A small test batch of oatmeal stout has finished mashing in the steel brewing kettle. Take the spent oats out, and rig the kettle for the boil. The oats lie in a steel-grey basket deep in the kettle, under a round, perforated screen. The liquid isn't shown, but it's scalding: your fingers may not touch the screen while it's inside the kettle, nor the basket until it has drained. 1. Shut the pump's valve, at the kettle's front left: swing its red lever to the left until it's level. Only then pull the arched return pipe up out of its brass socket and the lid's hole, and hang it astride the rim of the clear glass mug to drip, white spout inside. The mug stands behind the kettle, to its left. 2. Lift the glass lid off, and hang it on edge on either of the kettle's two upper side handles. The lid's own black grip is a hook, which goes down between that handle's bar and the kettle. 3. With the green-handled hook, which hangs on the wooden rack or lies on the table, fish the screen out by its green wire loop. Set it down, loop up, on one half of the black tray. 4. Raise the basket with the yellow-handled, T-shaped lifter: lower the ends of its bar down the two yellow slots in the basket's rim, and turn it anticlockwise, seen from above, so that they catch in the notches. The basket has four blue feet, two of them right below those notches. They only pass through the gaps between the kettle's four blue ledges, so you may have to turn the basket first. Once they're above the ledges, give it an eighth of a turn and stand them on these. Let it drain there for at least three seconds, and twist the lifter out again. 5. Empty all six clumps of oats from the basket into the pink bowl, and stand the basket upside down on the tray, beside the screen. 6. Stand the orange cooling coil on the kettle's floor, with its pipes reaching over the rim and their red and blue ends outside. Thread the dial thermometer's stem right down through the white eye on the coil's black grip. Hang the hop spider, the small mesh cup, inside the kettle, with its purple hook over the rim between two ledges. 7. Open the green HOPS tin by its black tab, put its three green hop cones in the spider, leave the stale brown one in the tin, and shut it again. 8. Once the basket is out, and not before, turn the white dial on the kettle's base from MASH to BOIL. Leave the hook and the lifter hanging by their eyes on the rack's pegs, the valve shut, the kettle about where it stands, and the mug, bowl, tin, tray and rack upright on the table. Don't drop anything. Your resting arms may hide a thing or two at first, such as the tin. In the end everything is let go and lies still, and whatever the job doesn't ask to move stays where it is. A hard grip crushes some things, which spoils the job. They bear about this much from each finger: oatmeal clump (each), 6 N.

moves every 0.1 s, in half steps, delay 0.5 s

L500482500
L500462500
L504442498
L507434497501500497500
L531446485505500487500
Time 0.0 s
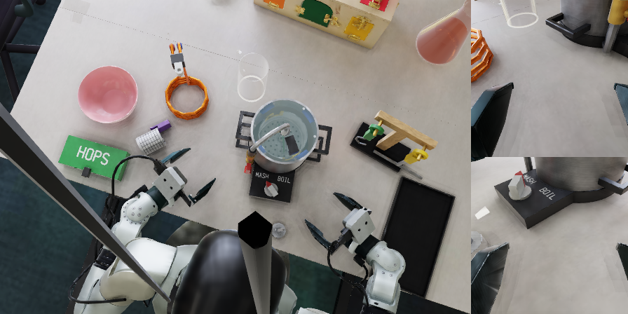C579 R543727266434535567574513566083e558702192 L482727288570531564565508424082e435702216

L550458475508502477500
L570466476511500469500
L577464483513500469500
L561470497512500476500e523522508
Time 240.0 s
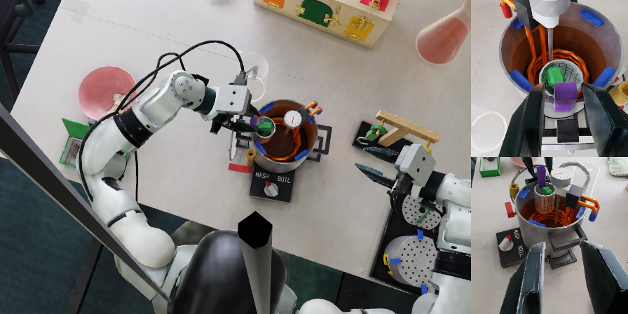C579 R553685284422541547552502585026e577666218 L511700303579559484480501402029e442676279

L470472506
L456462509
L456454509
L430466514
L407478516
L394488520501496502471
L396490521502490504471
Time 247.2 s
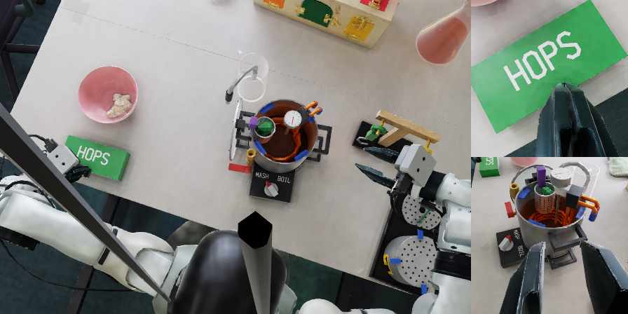C579 R553685284422541547552502585026e577666218 L419725285542581542569501428000e424655255

L498502496
hold
hold
R488518498500498500474 L497482493
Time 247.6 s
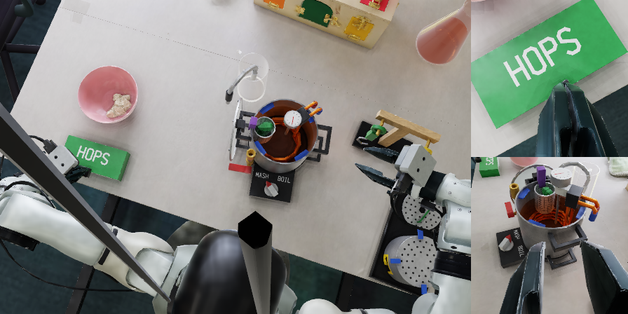C579 R553685284422541547552502585026e577666218 L419725284541581541569501428000e424655255

R477536496501496502474 L493464488
R453572487502494504486 L488448487
R437596478503494507500 L490440497506500500500
R421614465505496507500 L496458502506500500500
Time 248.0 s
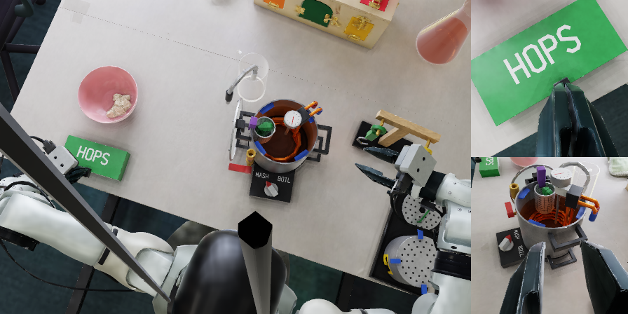C579 R553685284422541547552502585026e577666218 L418725284541581541569501428000e424655255

R415616461509500505500 L500476506506500500500
R415608455510506504500 L504490509506500500500
R415600451510512504500 L501490513506500500500
R435570457507512501500 L501492513506502500500
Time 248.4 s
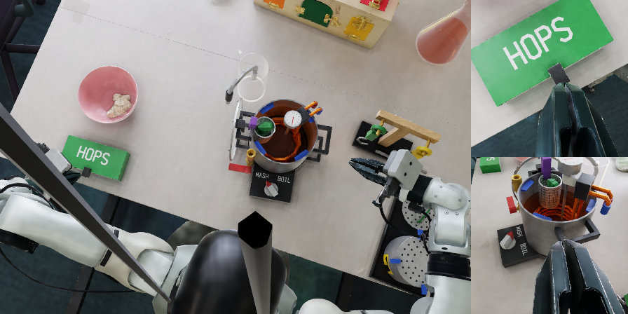C579 R549694283421540546551504586000e577669216 L416720280540583538570499428000e425652254

R450546467507508501500 L501492513506502500500
R471520482 L499494509507502501500
R482510488 L500496506e498498490
R489502494 L502498504e498498490
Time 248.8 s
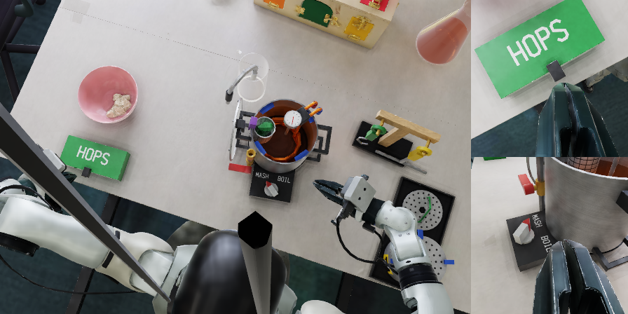C579 R535717275422535551556504583000e576677211 L416717279540583538570498429000e426650253

R491502493 L498502494
R491502493 L494504492
R491504493
R493502492
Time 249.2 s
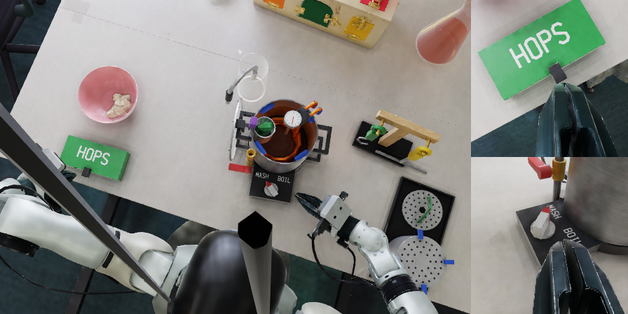C579 R530722271424534556560501580000e575681208 L416717280541582540570500428000e426649253

R496502495
hold
hold
hold
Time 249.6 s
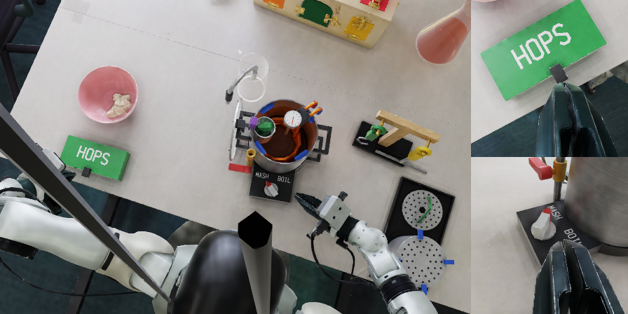C579 R529722271424533556560501580000e575681208 L416717280540583539570500428000e426649252

R485518511
R473534520
R478534520
R489524515
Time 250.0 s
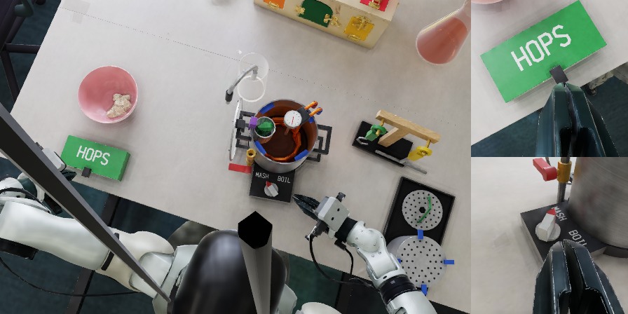C579 R528722271423533555559502581000e575682208 L416717280541582540569500428000e426649252

R490516513
R487512512
R489512509
R489508500
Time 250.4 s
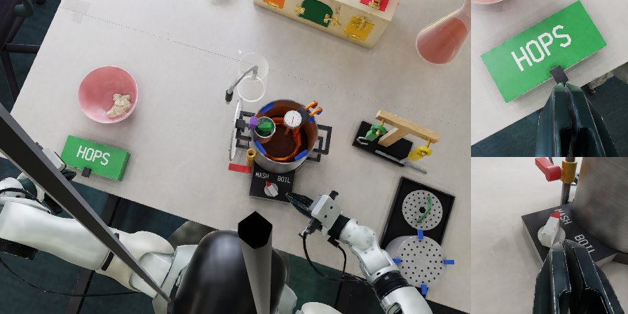C579 R525725272423532555558502581000e574685210 L416717280541582540569500428000e426649252

R486504493
R482502488
R481500486
R479500487
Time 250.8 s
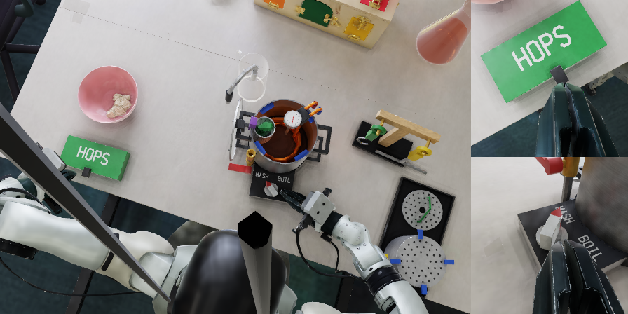C579 R522728274423532555559502581000e573688211 L416717280541582540569500428000e426649252

R479500491
R478500494
R477500496
R481500497
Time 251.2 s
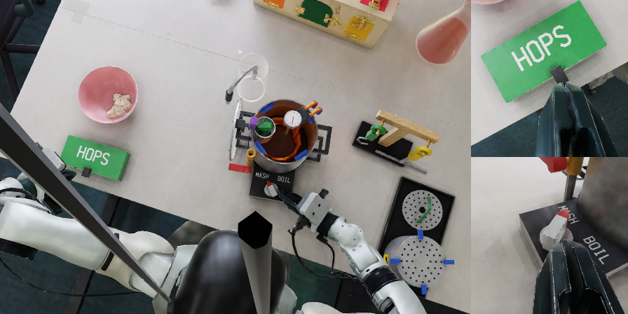C579 R520729273424533556560501580000e573688211 L416717280541582540569500428000e426649252

R486500497
R491498499
R493498499
R493498499
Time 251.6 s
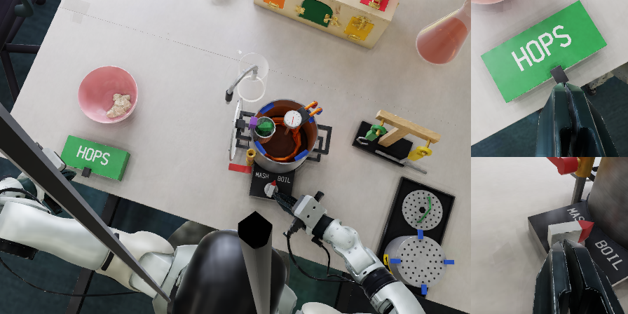C579 R518729272424533556560501580000e573689211 L416717280541582540569500428000e426649252

R493498499
R496498500
hold
hold
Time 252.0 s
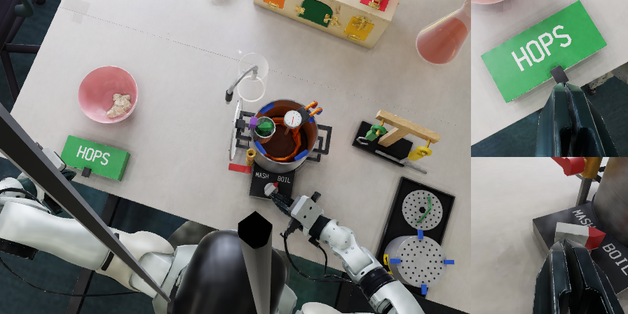C579 R517729272424534556559501580000e573689211 L416717280541582540569500428000e426649252

hold
R496498502
R497498503
R497500503
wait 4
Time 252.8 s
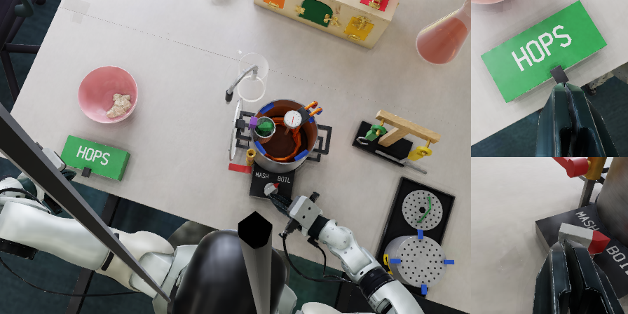C579 R516729272424533555559502581000e572689211 L416717280541582540569500428000e426649252

R502498504
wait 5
R516474491 L500500500500500500540
R531452481 L500500500500500500540
R531444474 L500500500500500500540
R526444470497496503540 L500500500500500500529
R528448467497496503540 L500500500500500500516
R532450467497498503540 L500500500500500500506
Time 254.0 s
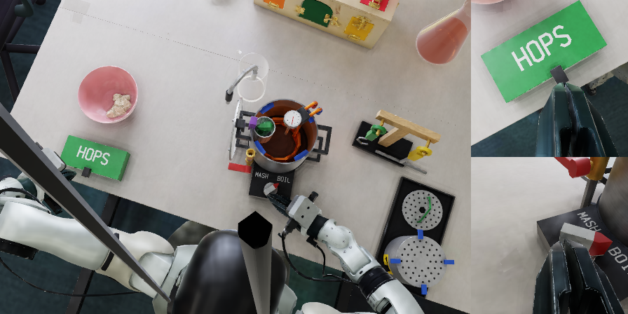C579 R516729272424534555559501581000e573688211 L416717280541582540569500428005e426649252

R520464475497498503530
R517470478497500503517
R516478481497500503507
R518480480
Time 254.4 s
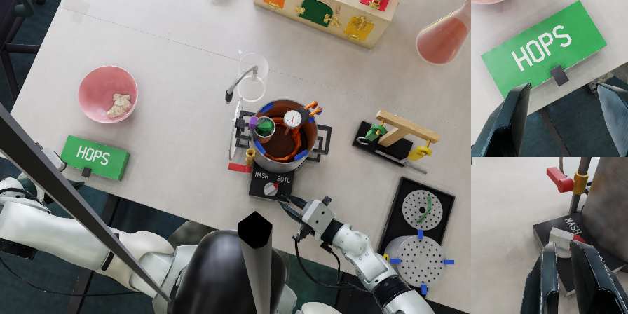C579 R522720269424534556559499581020e575680207 L416717280541582540569500428055e426649252

R513484484
R513488484
R512490487
R512492487
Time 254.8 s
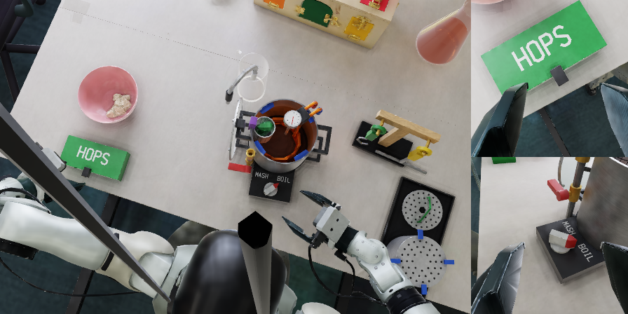C579 R527713265424533555559499581059e576671203 L416717280541582540569500428058e426649252

R512492487
R510494487
R507498491 Le498498490
R505502491 Le498498490
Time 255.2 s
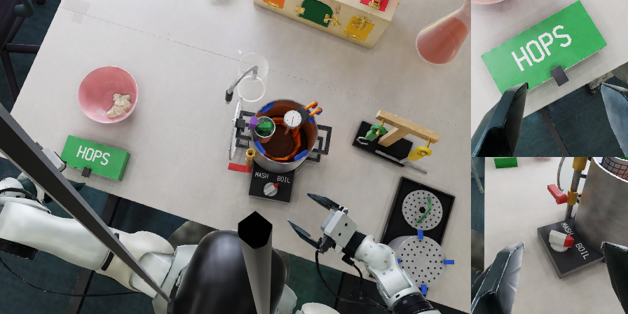C579 R529710264423533555559499581059e576668202 L416717280541582540569500428058e426649252

R503504492 L498502494
R503504492 L496504491
R504506494493500499500
R504506494493500499500 L504498505
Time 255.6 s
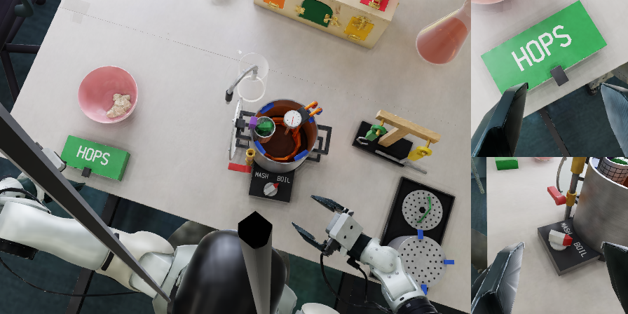C579 R530708263423532555558499581059e576665201 L416716281541582540569501428058e426649252

R504506494
R503502497
hold
hold
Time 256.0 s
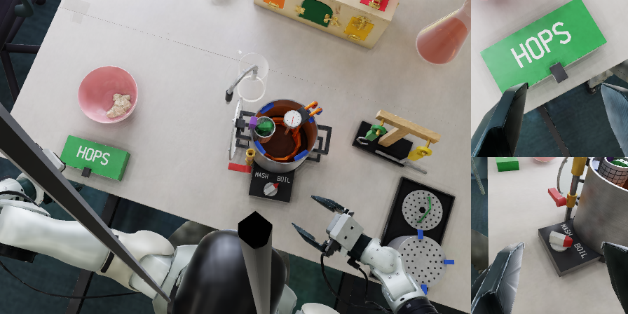C579 R530707262423532555558500581059e575665201 L416717280540583539570500428058e425649251

hold
hold
hold
hold
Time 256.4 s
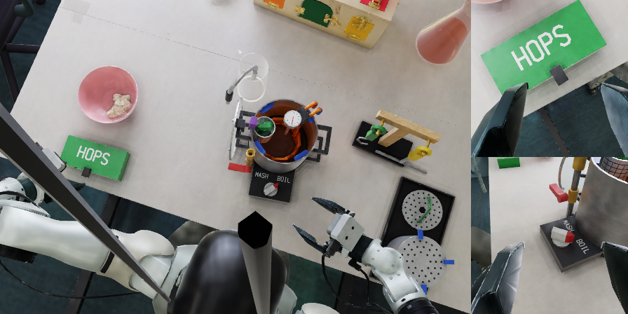C579 R531708262423534554558502581059e575664201 L416716280541582540569500428058e425649251

hold
hold
hold
hold
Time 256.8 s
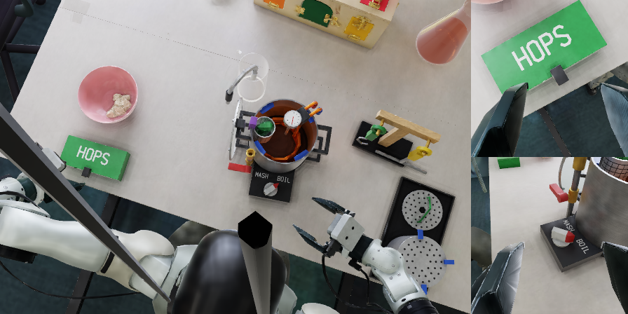C579 R531708262423534554558502581059e575664201 L416716280540582540569501428058e425649250

hold
hold
hold
hold
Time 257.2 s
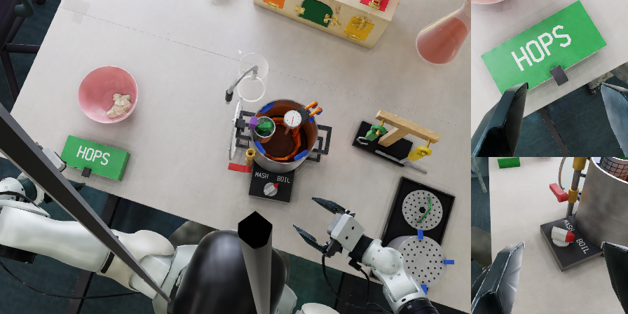C579 R531708262423534554558502581059e575664201 L416716280541582540569500428058e425649250

done
